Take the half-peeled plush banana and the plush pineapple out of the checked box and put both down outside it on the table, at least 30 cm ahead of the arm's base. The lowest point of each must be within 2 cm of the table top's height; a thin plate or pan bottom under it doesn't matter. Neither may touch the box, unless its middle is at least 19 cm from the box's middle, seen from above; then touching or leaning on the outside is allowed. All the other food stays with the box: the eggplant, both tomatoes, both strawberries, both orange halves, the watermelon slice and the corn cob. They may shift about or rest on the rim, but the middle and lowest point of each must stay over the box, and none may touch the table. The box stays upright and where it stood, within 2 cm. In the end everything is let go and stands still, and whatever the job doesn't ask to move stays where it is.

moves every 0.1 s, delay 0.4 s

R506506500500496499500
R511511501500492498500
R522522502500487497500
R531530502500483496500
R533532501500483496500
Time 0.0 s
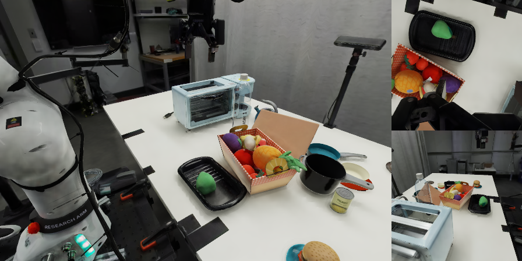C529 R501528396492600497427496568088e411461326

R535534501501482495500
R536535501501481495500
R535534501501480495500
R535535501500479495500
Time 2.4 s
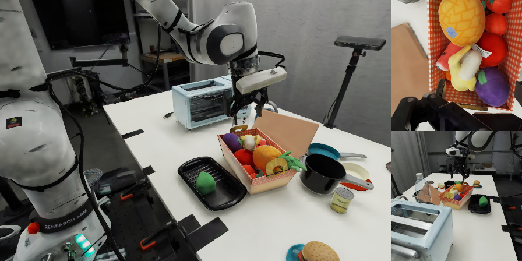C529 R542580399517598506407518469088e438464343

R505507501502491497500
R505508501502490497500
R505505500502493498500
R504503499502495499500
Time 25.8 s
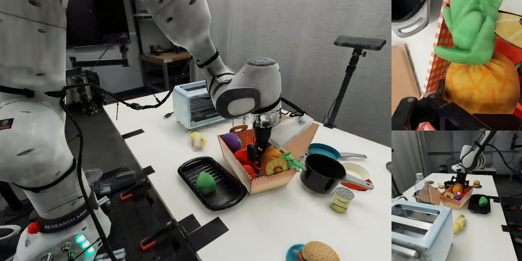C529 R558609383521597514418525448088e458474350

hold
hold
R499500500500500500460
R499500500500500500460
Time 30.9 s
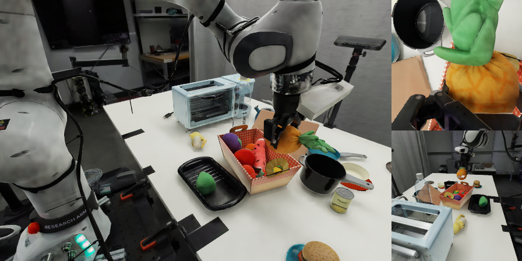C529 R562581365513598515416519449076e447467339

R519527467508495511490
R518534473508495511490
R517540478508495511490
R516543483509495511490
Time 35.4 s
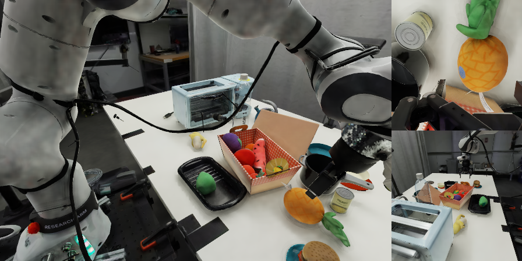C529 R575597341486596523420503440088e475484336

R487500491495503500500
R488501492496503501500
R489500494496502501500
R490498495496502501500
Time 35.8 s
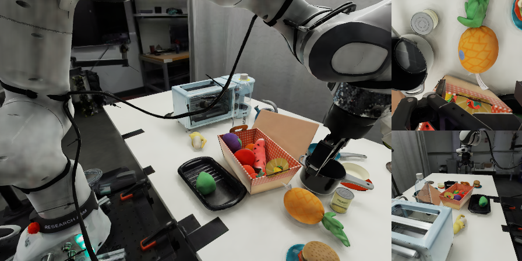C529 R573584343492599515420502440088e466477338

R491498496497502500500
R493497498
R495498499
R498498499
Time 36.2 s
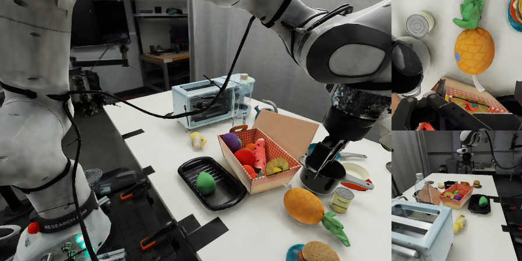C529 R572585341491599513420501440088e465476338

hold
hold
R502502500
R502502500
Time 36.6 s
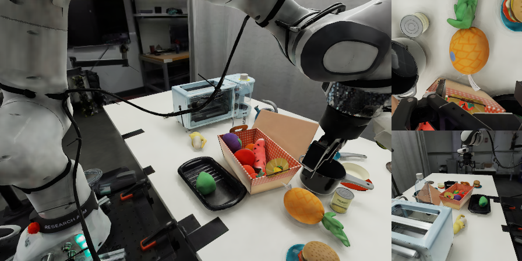C529 R569584341492599511419500441088e463475338

R502502500
R502502500
R502502500
R502501500
R502502500
R502501500
R502501500
R502501500
R502501500
hold
R502499501
R502499501
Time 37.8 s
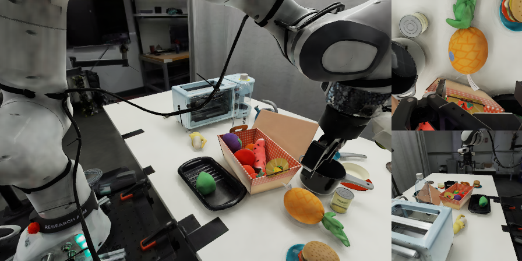C529 R569584340492599511419500442088e463475338

R502499501
hold
hold
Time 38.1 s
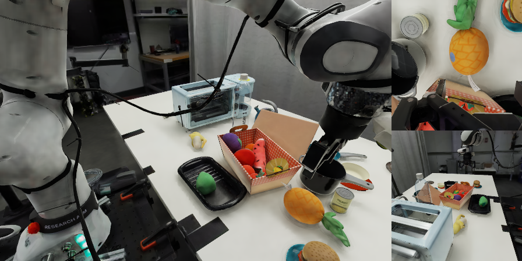C529 R570584340492599511419500442088e463475338

done
